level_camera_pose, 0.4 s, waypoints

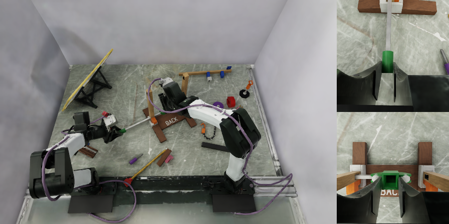R 6 865 553, -35 70 63, 87 0 48, 30. L -224 902 426, 79 44 43, 48 -2 -88, 20. Camera 963, 1 86 51, 100 -1 0
R502716388465570563587500548030 L444726356579544543548498412020

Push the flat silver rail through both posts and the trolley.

R502716388465570562587500549000 L448725359581541543547498412000
